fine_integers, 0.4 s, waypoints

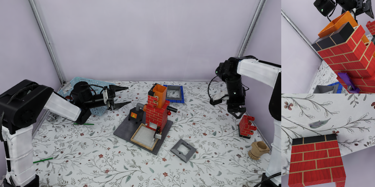R 363 -424 131, -5 -42 -91, 93 -36 11, 91. L 366 89 208, 19 -98 7, -76 -20 -62, 61. Camera -184 17 678, 77 1 -64, 1 -100 -1
36291,-42414,13116,23104,15470,-4047,9093,36599,8851,20846,9618,-15803,18691,6136

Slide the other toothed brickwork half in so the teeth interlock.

34937,-44090,11867,22684,15903,-5852,9154,36635,8842,20827,9636,-15837,18684,6226
